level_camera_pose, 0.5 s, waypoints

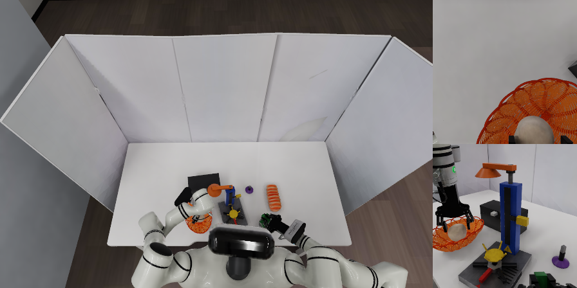R 201 1187 327, -66 43 61, 68 0 74, 13. L -113 1246 360, -12 99 9, 53 -1 85, 60. Camera 1311, -2 85 53, 100 2 0
R550797332434543561568500574013 L472811340488599509553499585060

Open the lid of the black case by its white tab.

R547796335449569552571500570000 L473801348527593526536465586044
